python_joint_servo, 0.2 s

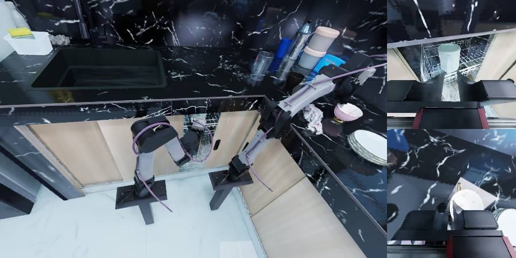R joints -77 101 135 -62 8 -7, 67 -664 58, 5 -88 -46, -97 -15 18, 9. L joints -70 97 25 85 -46 10, 249 -79 -187, 91 -38 16, -39 -92 -1, 33. Camera -331 150 416, 65 -24 -72, -22 -97 11
right.servo_j([-1.350, 1.771, 2.363, -1.082, 0.139, -0.128])
right.gripper.move(0.009)
left.servo_j([-1.221, 1.690, 0.439, 1.489, -0.806, 0.183])
left.gripper.move(0.033)

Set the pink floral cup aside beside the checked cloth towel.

right.servo_j([-1.355, 1.759, 2.345, -1.088, 0.141, -0.126])
right.gripper.move(0.000)
left.gripper.move(0.034)
